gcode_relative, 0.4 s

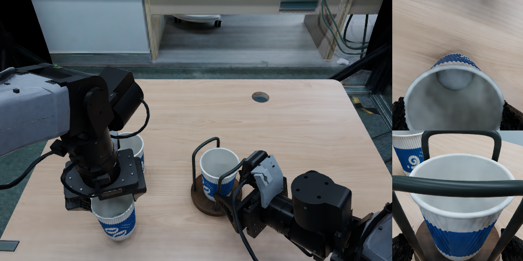R 279 24 67, 68 67 -30, 70 -71 1, 71. L 230 234 99, 9 3 -100, 28 -96 -1, 73. Camera -55 86 554, 70 1 -71, 1 -100 0

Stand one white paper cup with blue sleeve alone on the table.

T1 G91 G1 X0.0 Y0.0 Z0.0 A0.0 B0.0 C0.0 S54.6
T2 G91 G1 X-0.6 Y-0.2 Z-0.3 A0.1 B-0.2 C-0.1 S70.2
